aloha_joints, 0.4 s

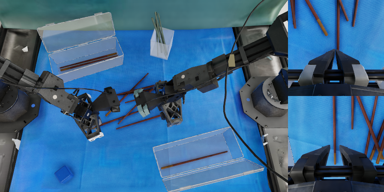R joints 4 15 27 3 38 -14, -33 -73 35, -4 17 -98, 96 28 1, 18. L joints -16 5 44 13 33 -46, -64 159 28, 8 -18 -98, -94 -35 -1, 0. Camera -316 4 798, 42 -2 -91, -2 -100 1
[-0.284, 0.088, 0.761, 0.220, 0.579, -0.810, 0.00, 0.072, 0.263, 0.467, 0.051, 0.663, -0.246, 0.32]

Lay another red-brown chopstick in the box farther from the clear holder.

[-0.306, 0.132, 0.767, 0.253, 0.514, -0.862, 0.00, 0.069, 0.297, 0.497, 0.060, 0.601, -0.258, 0.32]
